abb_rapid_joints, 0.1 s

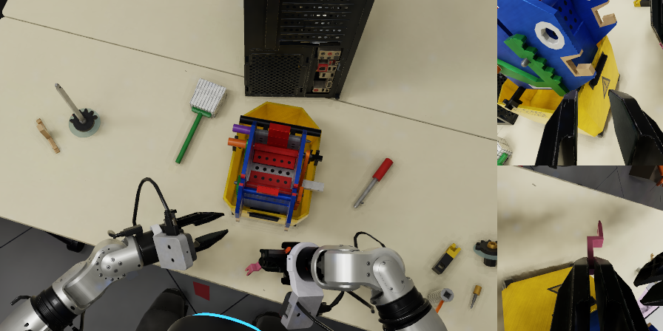R joints -48 -53 35 -12 -21 -59 62, 208 -17 104, -2 60 -80, -32 76 57, 4. L joints 7 53 -10 -37 -15 1 -24, 240 70 123, 61 -76 -22, -74 -46 -48, 24. Camera 81 -28 942, 31 10 -95, 30 -96 0
T_ROB_R: MoveAbsJ [-48.0,-53.1,34.6,-12.2,-20.8,-59.4,61.7], vmax, fine, tool0;
T_ROB_R: g_MoveTo 3.8;
T_ROB_L: MoveAbsJ [7.2,53.3,-9.9,-37.2,-15.2,1.0,-24.4], vmax, fine, tool0;
T_ROB_L: g_MoveTo 23.9;

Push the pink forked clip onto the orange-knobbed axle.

T_ROB_R: g_MoveTo 0.0;
T_ROB_L: MoveAbsJ [3.8,53.0,-10.0,-31.3,-5.3,-6.1,-22.4], vmax, fine, tool0;
T_ROB_L: g_MoveTo 24.1;
